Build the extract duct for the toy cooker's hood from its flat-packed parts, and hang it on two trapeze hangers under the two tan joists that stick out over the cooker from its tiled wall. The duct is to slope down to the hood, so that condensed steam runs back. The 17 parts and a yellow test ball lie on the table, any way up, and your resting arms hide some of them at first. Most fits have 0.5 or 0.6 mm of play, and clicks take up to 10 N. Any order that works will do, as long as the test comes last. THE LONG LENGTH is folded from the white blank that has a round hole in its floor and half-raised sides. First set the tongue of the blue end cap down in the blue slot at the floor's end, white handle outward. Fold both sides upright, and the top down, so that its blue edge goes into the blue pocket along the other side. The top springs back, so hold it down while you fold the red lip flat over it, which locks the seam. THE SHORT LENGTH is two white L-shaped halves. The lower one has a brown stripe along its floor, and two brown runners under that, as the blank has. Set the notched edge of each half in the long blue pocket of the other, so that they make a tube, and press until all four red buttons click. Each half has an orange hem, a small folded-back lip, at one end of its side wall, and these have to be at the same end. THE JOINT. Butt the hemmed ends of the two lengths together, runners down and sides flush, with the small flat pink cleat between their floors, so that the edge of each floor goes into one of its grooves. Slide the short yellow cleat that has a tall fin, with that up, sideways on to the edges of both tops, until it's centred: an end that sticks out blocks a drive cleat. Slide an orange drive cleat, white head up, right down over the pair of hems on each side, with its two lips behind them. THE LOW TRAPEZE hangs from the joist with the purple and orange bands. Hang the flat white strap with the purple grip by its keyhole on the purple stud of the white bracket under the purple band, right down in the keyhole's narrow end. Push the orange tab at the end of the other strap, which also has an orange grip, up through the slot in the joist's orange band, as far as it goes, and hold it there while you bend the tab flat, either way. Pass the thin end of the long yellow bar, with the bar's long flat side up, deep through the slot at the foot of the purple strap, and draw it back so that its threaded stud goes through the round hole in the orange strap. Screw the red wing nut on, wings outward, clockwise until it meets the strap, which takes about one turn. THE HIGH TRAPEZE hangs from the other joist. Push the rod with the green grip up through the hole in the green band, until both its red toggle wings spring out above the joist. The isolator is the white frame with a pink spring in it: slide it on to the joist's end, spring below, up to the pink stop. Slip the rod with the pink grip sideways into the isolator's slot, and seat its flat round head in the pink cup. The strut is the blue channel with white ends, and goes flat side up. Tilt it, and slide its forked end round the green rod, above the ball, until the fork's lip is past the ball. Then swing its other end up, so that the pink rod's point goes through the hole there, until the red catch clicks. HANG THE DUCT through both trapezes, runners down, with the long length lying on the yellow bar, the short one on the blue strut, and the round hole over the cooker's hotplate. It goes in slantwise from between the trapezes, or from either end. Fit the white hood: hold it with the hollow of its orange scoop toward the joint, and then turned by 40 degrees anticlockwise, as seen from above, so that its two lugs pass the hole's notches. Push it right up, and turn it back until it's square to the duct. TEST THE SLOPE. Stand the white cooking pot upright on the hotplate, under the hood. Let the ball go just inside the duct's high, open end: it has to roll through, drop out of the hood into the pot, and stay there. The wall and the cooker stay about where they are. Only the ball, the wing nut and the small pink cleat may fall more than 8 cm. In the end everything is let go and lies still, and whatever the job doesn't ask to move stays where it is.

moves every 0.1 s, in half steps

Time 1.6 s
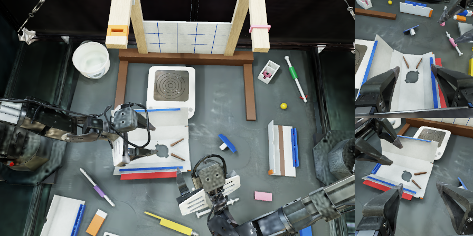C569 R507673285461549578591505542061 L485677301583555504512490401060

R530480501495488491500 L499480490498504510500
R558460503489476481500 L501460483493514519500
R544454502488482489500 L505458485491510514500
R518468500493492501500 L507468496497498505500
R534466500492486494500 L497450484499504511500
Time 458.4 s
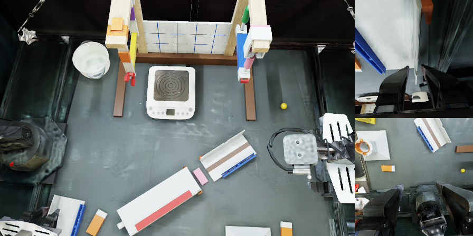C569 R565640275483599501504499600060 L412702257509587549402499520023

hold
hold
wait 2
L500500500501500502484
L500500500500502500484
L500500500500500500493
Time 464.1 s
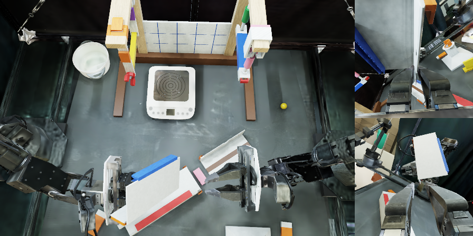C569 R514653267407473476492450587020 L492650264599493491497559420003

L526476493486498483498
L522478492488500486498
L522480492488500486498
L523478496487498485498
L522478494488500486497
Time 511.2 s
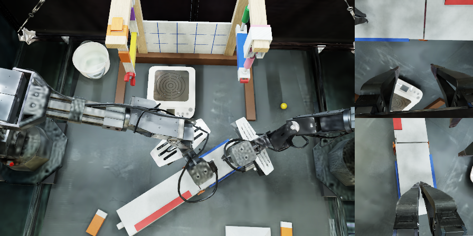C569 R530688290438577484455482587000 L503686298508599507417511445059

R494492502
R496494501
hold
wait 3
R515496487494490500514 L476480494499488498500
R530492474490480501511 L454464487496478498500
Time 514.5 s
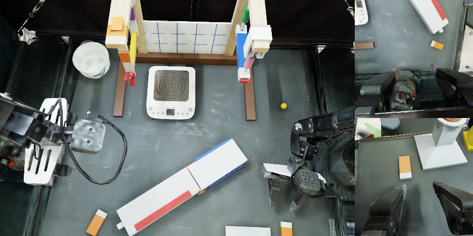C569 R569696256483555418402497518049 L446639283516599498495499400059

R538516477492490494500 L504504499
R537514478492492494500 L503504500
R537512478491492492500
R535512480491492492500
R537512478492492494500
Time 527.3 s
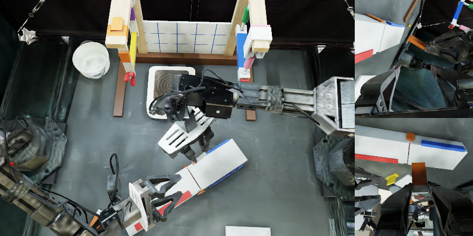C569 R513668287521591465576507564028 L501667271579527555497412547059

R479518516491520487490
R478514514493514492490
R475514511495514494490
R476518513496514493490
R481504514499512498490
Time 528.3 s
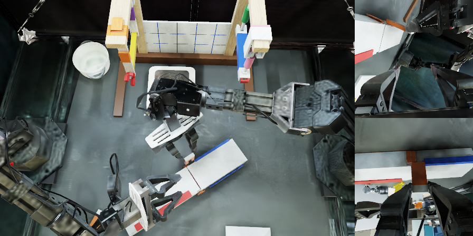C569 R507682290529586458584498554028 L501667271579527555497412547059

R480484504501502507490
R479484503501502507490
R481482503501502507490
R486476502501502507490
R489472502502502509490
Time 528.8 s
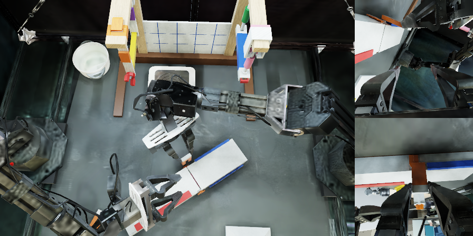C569 R505684290529586457584498554028 L501667271579527555497412547059

R490472504502502509490
R490472501502502509490
R491472502501502507490
R491472502501502507490
R494476500501500507490
R495478504502500506490
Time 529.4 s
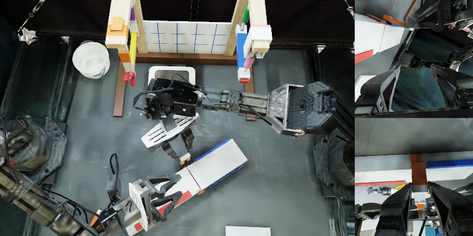C569 R504682290527586458585500553028 L501667271579527555497412547059

R497486503
R498494501
hold
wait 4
R503502495
R505502490498500501490
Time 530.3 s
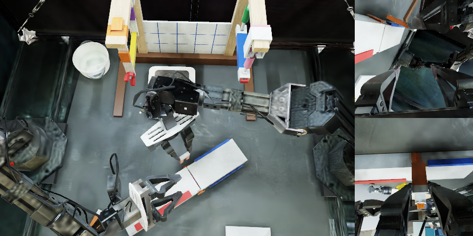C569 R504680291525587458585501553028 L501667271579527555497412547059

R505508488
R509514486496500501490
R510514484
R510514484
R509512486
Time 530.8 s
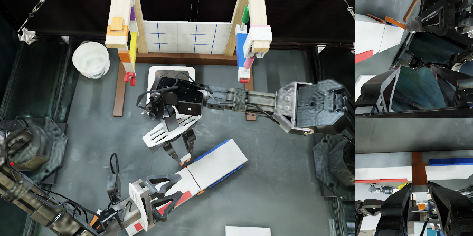C569 R504681290523587457585503552028 L501667271579527555497412547059

R506510489
R506508492
R506506492
R505506493
R506508492
R505506493
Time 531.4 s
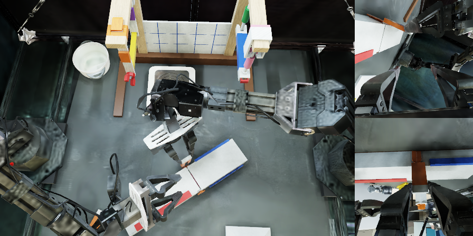C569 R505681289524587457585503553028 L501667271579527555497412547059

R503506497
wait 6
R500502497
R500502497
R500502494
R500500494
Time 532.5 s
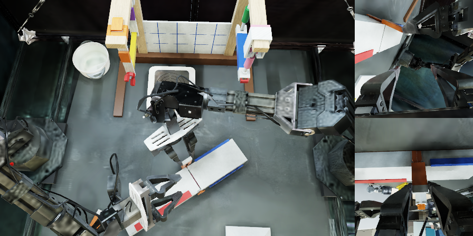C569 R505682288524587457585503553028 L501667271579527555497412547059

R499500496
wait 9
R500502500
R500504497
R502506499
R500508497
R500508500
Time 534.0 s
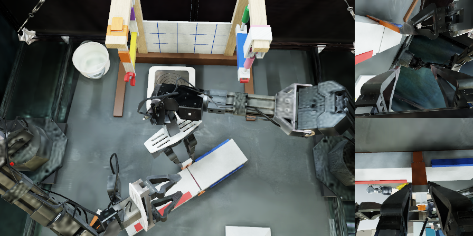C569 R505683287524587457585503553028 L501667271579527555497412547059

R501506502
R500508503
R500506503
R500508503
R500510503
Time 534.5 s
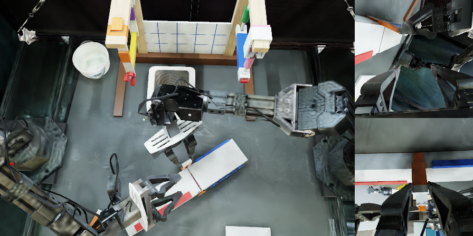C569 R505684287524587457585503553028 L501667271579527555497412547059

R500508503
R500506503
R501506502
R501508504
R500508503
R501506502
R500506503
R501506502
R501504502
R501506502
R500504503
R501504502
R501504502
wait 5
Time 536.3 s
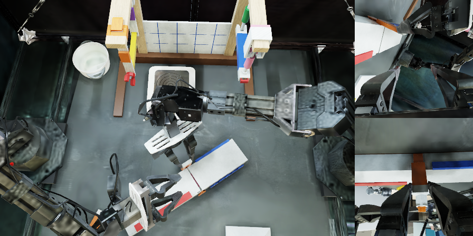C569 R505685287524587457585503553028 L501667271579527555497412547059

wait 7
R500506500
R498512501
R499516498
R498514501499500498490
R499514498
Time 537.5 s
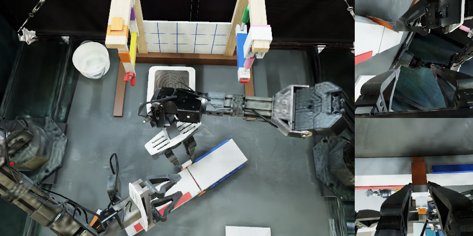C569 R505688287525587457585502553028 L501667271579527555497412547059

R499514498
R499514498501500502490
R499514498
R500514500500500503490
R500516503
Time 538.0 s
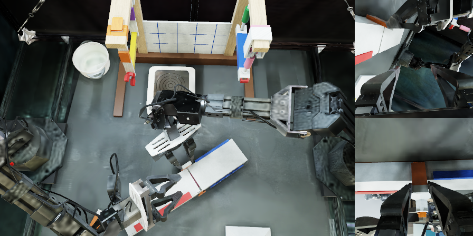C569 R505691287524587457585503553028 L501667271579527555497412547059

R500516503
R500516500
R498510501
R497506500
R499506498
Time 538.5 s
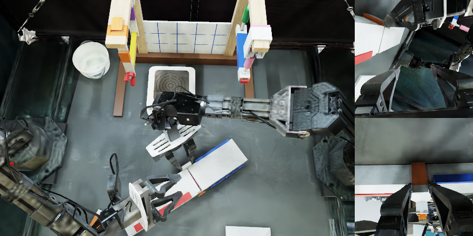C569 R505693287524587456585503553028 L501667271579527555497412547059

hold
hold
hold
hold
hold
R498504501
R500504500
hold
R500504500
hold
hold
hold
R500504500
hold
R498504501
R500502500
R500498500
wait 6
R502500499500500500514
R500500500500500500512
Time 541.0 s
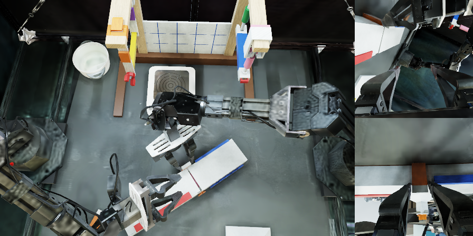C569 R505694287524587456585503553035 L501667271579527555497412547059

R502500499499500498508
R503496500
R502496499
R500496500
R500496500
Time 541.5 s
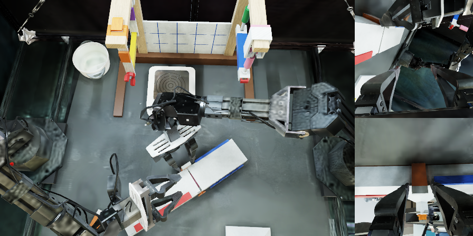C569 R505694287524587456585503553039 L501667271579527555497412547059

hold
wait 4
R491476511 L487502509490510506500
R486454523 L472506516481520514500
R497440524 L463502516478528517500
R510436523501506502500 L464506513478532517500
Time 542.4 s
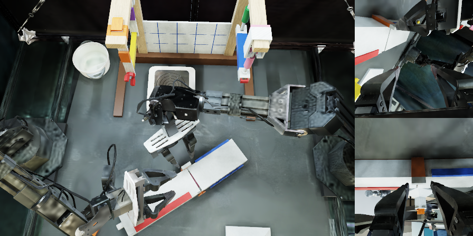C569 R505688289525586456584503554039 L497667271583538541510418557059

R532436512501510502500 L467504502482534513500
R548426498503512503500 L471504494486534512500
R547438493501512502500 L477506491491526508500
R552446484501514502494 L478504487492526507500
R558448479501516502494 L480502480492530507500
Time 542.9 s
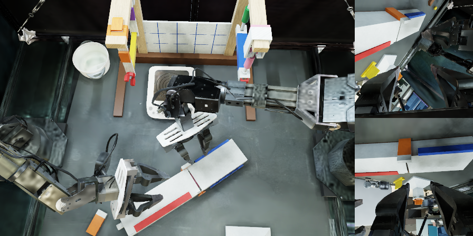C569 R514676287522586454588503548035 L492666268587547515528426561059

R554454480501516502500 L483502483495526507500
R552462465500520500500 L482500479497528505500
R553472451500528500500 L481498475498530504500
R546476447500526500500 L481500475498528504500
R540488436500526500494 L481498475500528503500
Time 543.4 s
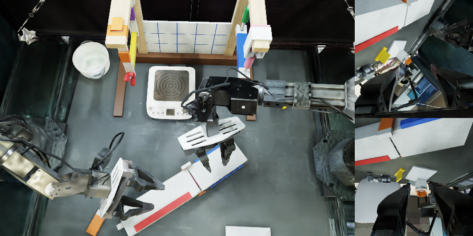C569 R524670279514586451595503532033 L488663262587548494543429556059

R536498426500530497494 L479496470500530503500
R532502433502526499500 L481498475501528502500
R530504431500526500500 L479496473503528500500
R532508427499530498500 L477496470503532500500
R527508434499526498500 L479498473503528500500
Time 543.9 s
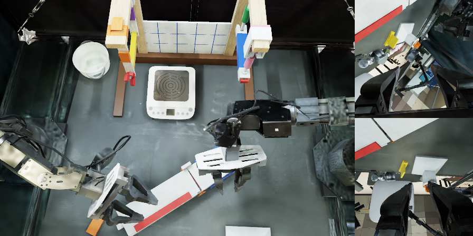C569 R531670264504586450599502511028 L484659254584546473553428545059

R526512432499526498500 L479498476506528500500
R526516427500528497500 L475498471506530500500
R523518432500526497500 L478498474506526500500
R512528434500524497500 L478496474507526499500
R497542436500526497500 L476498476507528499500
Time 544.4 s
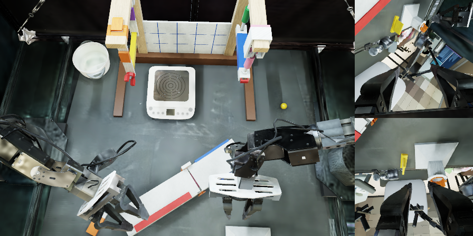C569 R533673250494586450600501491028 L478655248578545457560426530059

R493544443502522499500 L477496477507526499500
R485554449500516497500 L479496479509526498500
R475568456500514494500 L479490476509528495500
R472570461500514494500 L482488479507526496500
R464566462500512497500 L477488480507528496500
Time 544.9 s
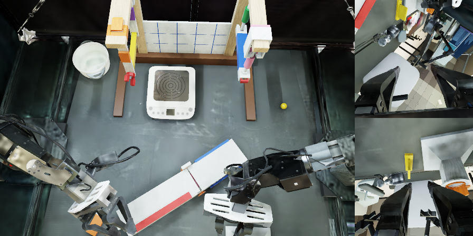C569 R529682240489586451598501480028 L473653243569546445562422512059

R459564459500512497500 L473486478512532495500
R471548472500510497500 L483490483510524496500
R484526488 L481494485513524497500
R493512495 L476490484516528494500
R497508497 L470490487519534494500
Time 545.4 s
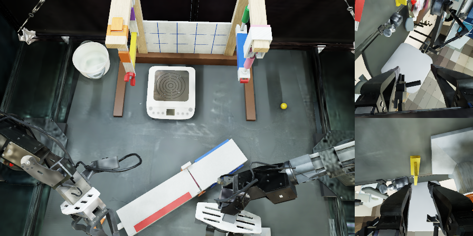C569 R524690235487586451597501475028 L466650239556550434557419488059

R497508497 L468490491520536493500
R499508498 L469494498523536493500
R500508497 L470498499525534492500
R500506497 L473498505527532492500
R502504499 L474498510527532492500
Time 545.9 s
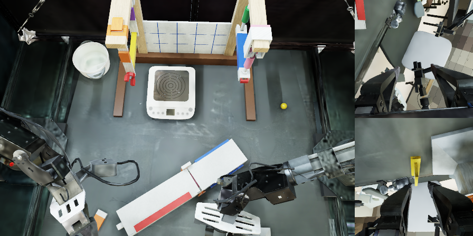C569 R524691235487586451597500474028 L457648238541559431544420458059

L476500515529532493500
L482502521529530493500
L482502529532530494500
L484502533532528494500
L487500537533526495500
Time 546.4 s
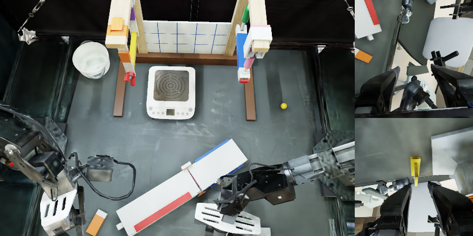C569 R524691235487586452597500474028 L452648244529573438525431432059

L489498542534524497500
L491498550537524497500
L492498555537522497500
L496496562538520498500
L497492564538520498500
